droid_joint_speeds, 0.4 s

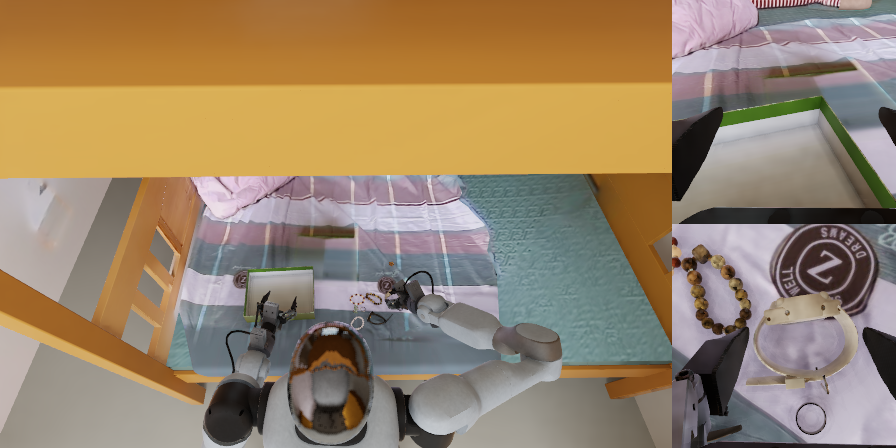R joints 3 29 -78 96 77 -16 8, 491 -220 29, 47 32 -82, 55 -83 0, 73. L joints 101 -72 -29 -129 -12 12 -1, 410 202 201, 94 -17 -28, -18 -98 1, 98. Camera -95 -12 1428, 55 3 -83, 5 -100 0

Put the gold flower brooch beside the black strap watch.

[0.19, 0.00, 0.09, -0.02, 0.14, -0.27, -0.06, 0.33, 0.00, 0.00, 0.00, 0.00, 0.00, 0.00, 0.00, 0.00]
